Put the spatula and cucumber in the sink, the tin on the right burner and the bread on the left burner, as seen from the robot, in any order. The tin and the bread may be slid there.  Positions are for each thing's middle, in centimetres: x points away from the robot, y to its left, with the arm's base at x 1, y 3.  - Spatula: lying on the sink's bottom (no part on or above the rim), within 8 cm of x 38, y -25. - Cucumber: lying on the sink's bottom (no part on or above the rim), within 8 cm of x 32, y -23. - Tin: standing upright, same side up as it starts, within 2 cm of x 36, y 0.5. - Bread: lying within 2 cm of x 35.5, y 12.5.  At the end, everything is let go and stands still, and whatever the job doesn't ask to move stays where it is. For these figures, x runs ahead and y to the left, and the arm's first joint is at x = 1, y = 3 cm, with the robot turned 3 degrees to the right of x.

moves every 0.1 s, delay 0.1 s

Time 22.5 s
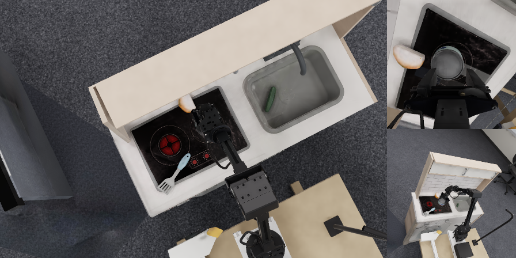C583 R510847292500600500579500439055

R485499480
R484499476
R483500474
R488499485501497500500
R490499488
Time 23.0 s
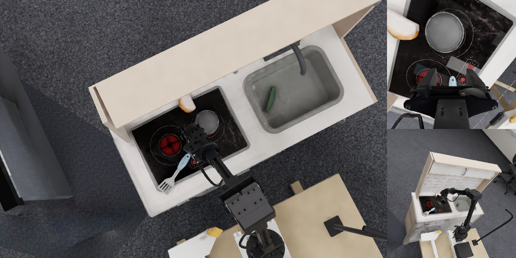C583 R502847281500600500580500440055

R492499488
R492500487
R492500489
R494500492
R495500494
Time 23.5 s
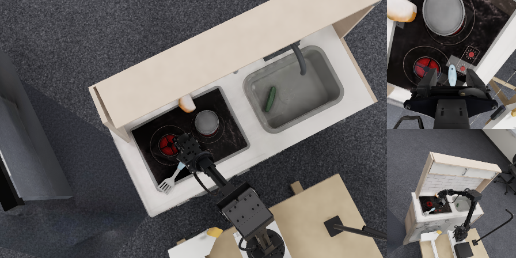C583 R499847275499600500580500441055

R496500494
R496499494
R496500494
R496500495
R498500498
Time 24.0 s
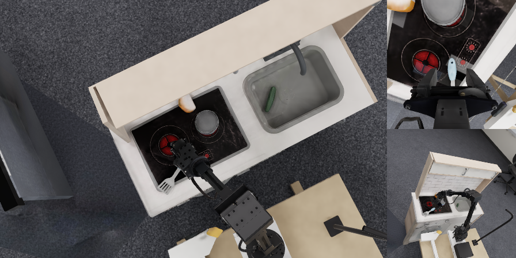C583 R497847272499600500580500441055

hold
hold
hold
R498509497500498500494
R497516495500499500494
R497518493499499500493
